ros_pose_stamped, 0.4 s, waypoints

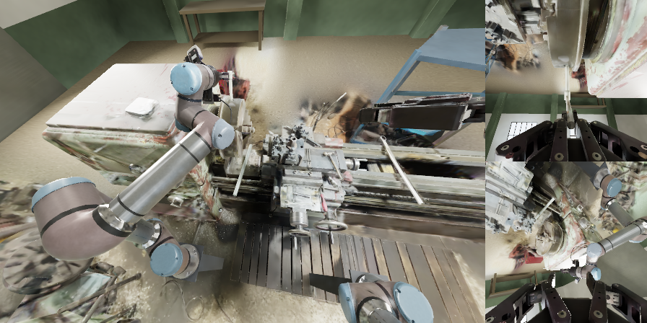R 280 -99 968, 50 71 -50, -65 69 32, 60. L 690 304 811, 90 0 -44, 0 100 0, 13. Camera 31 77 1162, 54 14 -83, 14 -99 -7
right_pose: {position: {x: 0.2796, y: -0.0991, z: 0.9678}, orientation: {x: -0.244, y: 0.831, z: 0.309, w: 0.394}}
right_gripper: {position: 0.0597}
left_pose: {position: {x: 0.6899, y: 0.3042, z: 0.8110}, orientation: {x: -0.001, y: 0.848, z: -0.001, w: 0.530}}
left_gripper: {position: 0.0125}

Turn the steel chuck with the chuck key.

right_pose: {position: {x: 0.2796, y: -0.0990, z: 0.9677}, orientation: {x: -0.244, y: 0.831, z: 0.309, w: 0.394}}
right_gripper: {position: 0.0602}
left_pose: {position: {x: 0.7394, y: 0.3024, z: 0.8143}, orientation: {x: -0.002, y: 0.879, z: -0.001, w: 0.477}}
left_gripper: {position: 0.0000}
